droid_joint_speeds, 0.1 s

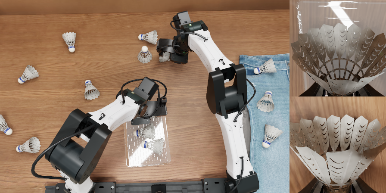R joints 16 150 129 -58 -8 -65, 520 -89 16, 14 18 -97, 98 -17 11, 27. L joints -34 107 57 -30 0 50, 282 51 22, 16 -10 -98, -99 -8 -15, 30. Camera 18 42 939, 34 0 -94, -3 -100 -1

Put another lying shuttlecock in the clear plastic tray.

[0.00, 0.00, 0.00, 0.00, 0.00, 0.00, 0.74, 0.02, -0.01, -0.02, 0.02, 0.02, 0.01, 0.46]
